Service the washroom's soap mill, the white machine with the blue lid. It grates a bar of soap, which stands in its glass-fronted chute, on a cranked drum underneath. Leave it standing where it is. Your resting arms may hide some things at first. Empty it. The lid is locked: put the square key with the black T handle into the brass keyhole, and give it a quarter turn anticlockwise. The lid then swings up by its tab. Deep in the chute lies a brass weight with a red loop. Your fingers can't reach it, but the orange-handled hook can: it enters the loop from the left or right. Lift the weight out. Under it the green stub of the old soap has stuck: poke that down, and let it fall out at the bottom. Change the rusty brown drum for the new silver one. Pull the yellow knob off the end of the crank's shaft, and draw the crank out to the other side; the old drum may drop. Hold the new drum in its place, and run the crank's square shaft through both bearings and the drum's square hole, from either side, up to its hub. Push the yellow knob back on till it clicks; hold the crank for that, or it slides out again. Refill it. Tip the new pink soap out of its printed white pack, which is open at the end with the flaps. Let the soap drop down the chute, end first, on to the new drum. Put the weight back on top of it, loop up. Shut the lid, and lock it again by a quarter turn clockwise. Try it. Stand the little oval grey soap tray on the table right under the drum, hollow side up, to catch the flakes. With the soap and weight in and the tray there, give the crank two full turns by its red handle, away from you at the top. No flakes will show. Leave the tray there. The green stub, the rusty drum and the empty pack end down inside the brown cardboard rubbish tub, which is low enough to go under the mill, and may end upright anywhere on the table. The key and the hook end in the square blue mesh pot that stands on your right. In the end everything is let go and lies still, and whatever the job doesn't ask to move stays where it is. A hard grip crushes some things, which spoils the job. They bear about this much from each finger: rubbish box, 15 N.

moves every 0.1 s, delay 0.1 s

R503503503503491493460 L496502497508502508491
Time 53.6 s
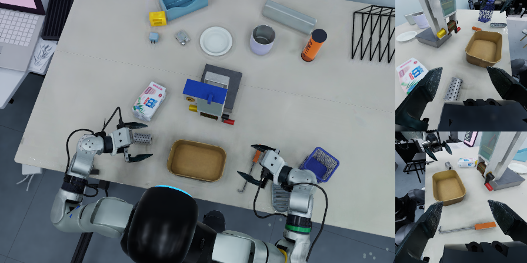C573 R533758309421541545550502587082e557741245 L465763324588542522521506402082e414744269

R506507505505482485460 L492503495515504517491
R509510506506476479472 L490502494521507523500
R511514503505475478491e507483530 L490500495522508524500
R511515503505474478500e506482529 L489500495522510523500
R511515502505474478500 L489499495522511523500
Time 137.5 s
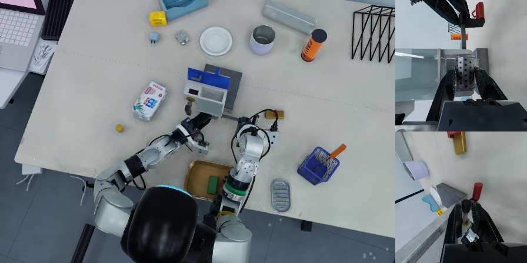C573 R535766340500576565479563425016e520755273 L512764346578505563498600495031e439754291

hold
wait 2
L500500500500500500514
L500500500500500500513
L501500498500500500509
L504498497
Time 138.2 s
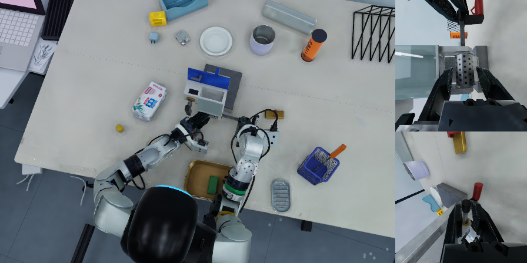C573 R534766340499576565478563426016e519755273 L511765347577506564497600495042e439753291

L504498497
L503498497
L503498497
L503498498
hold
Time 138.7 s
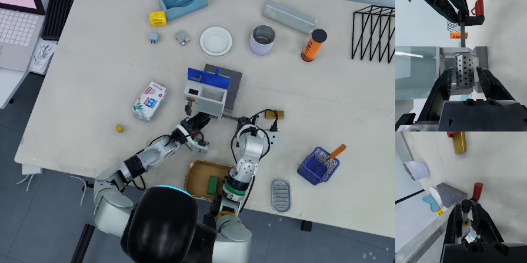C573 R534766340499576565478563426016e519755273 L511765347577505564498600494042e439754291

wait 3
Re502500499 Le500500501
R495500502 L496500485
R494500502e501500499 L496500485e492503490
R492501502 L492500475
R494500502e502501499 L493503484e491503488
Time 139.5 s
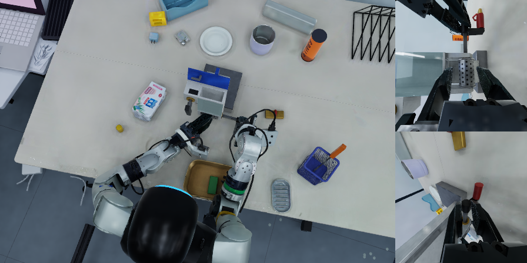C573 R533766340499576565479563425016e519755273 L511763342577503563500600496043e437754288

R494501502 L482499485494498496500
R493500503 L471496489489496492500
R496501502e500500500 L476497492490496493500e482498484
R495500502 L475493496489495491500
R497500501e502500500 L483498499492496494500e489497491
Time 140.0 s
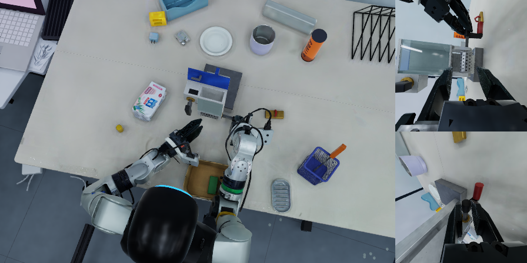C573 R530766341499576565479563425016e519755273 L503761337575503566508599487043e429754281

R497501502 L473498499488495491500
R494500502 L463496500482493486500
R496501502e501500500 L469498499485494489500e483493483
R495500502 L467494500484493486500
R497500502 L460496500480492483500
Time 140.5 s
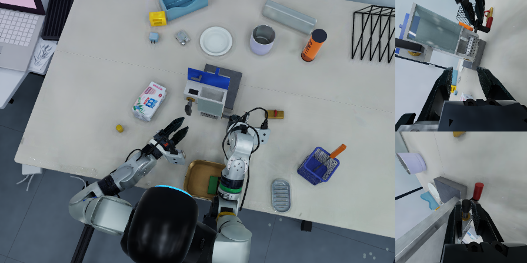C573 R528766341499576565479563425016e519755273 L490759337570504572525592471043e422751275

L450498500476490479500
L451498501476490477500
L451500502476489477500
L451504502476489477500
L450509502475489478500
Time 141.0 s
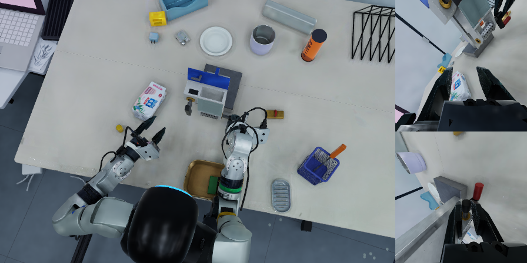C573 R527766342499576565479563425016e519755273 L470759337560510579556565449043e415745265

L449514502475490478500
L448517502475489477500
L449520502477489478500
L450522500478490480500
L454524499481491483500
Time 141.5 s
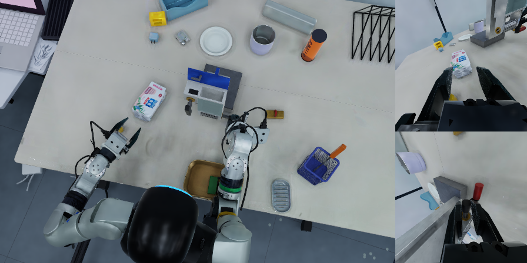C573 R527766342499576564479563425016e519755273 L450765338553520582579522443043e412741259

L457524498483492485500
L471516498489494491500
L484508498494497497500
L492504497497499500500
L494505497
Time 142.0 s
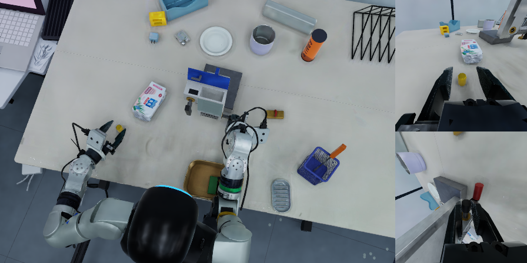C573 R527766342499576564479563425016e519755273 L439771339550525583586500448043e412741259

L493504497
L493504497
L495503497
L497502498
L499501499
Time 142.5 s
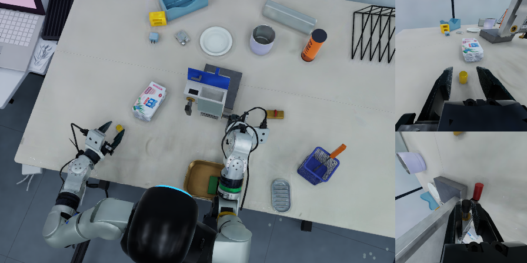C573 R527766342499576565479563425016e519755273 L438771338550526583586499449043e412741258

hold
hold
R496500501 L500507501
R496500501e500500500 L500507501e503505502
R493500502 L501511501
R490500502 L502512501
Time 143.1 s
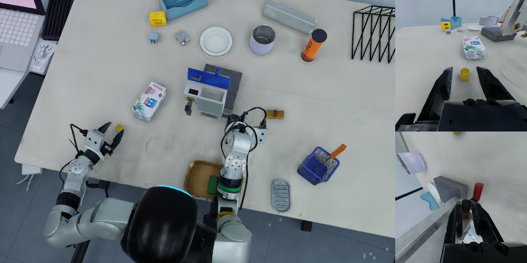C573 R527766342500576565478563425016e519755273 L437773338549527583586499449043e412742259

R492500501e500500501 L502509501e505507503
R492500501 L502508500
R492500501 L504507501
R493500501 L505508503
R492500501 L505508503
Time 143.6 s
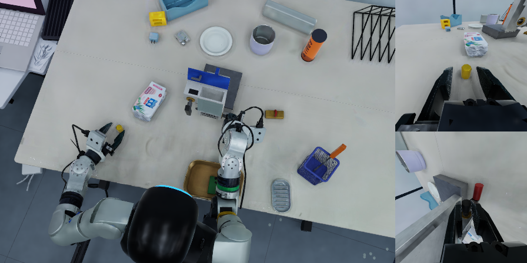C573 R525766342500576565478563426016e519755273 L437777339549527583586499449043e414744260

R492500501 L505508503
R491500502 L505508503
R495500501 L504506501500501500465
R496500500 L504503500500501500465
R497500500 L504501499500501500480
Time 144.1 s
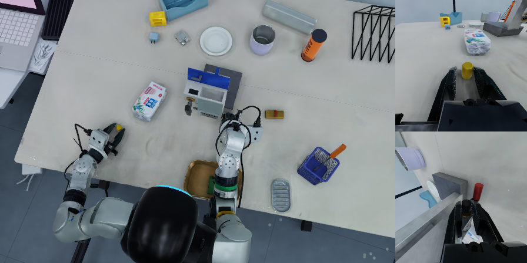C573 R523766343500576565478563426016e518754273 L438780340549527583586499450024e416746262

R497500500 L504501500501501500490
R497500500 L504500500501501500490
R497500500 L503501500500501500490
R498500500 L502501500
L502501500
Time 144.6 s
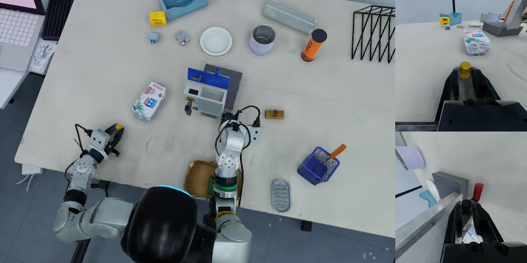C573 R523766343500576565478563426016e518754273 L438780341549527583586499449019e416747262

L501500500
L501500499
hold
hold
hold
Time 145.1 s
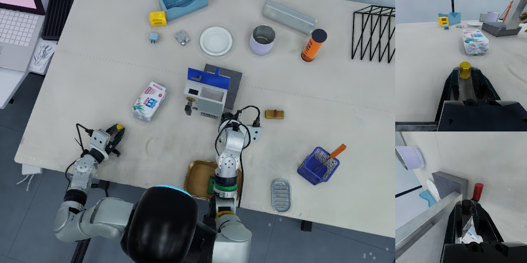C573 R523766343500576565478563425016e518754273 L439780340550527582586499448019e415746262

hold
L500487500500499499490
L500473500
L507468504495495489490
L515471507490491480490
L520479507485488474490
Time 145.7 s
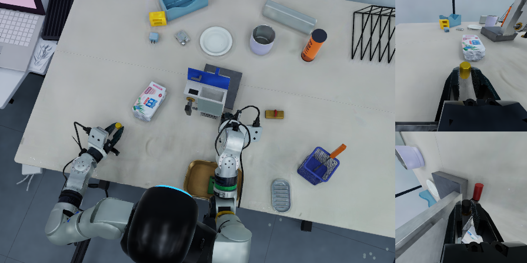C573 R523766343500576564478563425016e518754273 L440773340549528582587492451019e413742260

L521483507484488474490
L524485507483488474490
L527484508484489474490
L530485507483489473490
L531486507483489473490
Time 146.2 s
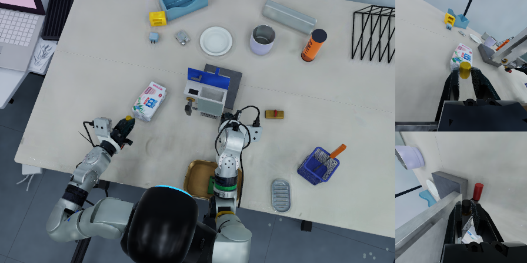C573 R523766343500576564478563425016e518754273 L449767343545531584584454472019e413743262

L533488508483490473490
L536491508483490474490
L538495508482491474490
L540496508482491474490
L541500510482491474490e545527517
